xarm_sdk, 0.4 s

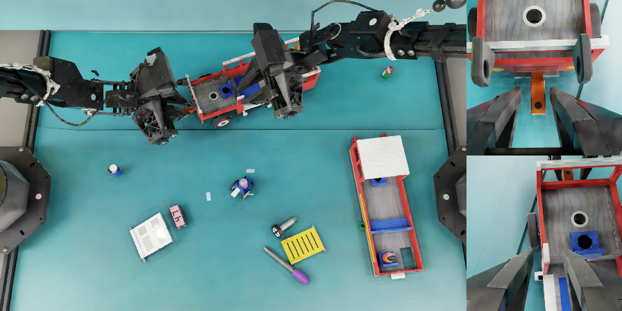R 190 -5 89, -16 74 -65, 96 27 7, 22. L 188 115 37, 22 -66 -72, -95 -32 0, 22. Camera -149 8 809, 29 1 -96, 0 -100 -1
right.set_servo_cartesian([189.8, -4.6, 88.9, 173.9, -49.4, 110.4])
right.set_gripper_position(302)
left.set_servo_cartesian([188.1, 115.3, 37.2, -179.9, -43.8, -71.4])
left.set_gripper_position(308)

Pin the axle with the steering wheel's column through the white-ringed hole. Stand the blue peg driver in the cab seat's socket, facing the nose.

right.set_servo_cartesian([178.4, -26.7, 113.9, 173.2, -47.8, 111.2])
right.set_gripper_position(308)
left.set_servo_cartesian([162.8, 154.5, 62.0, -181.3, -40.4, -65.0])
left.set_gripper_position(328)
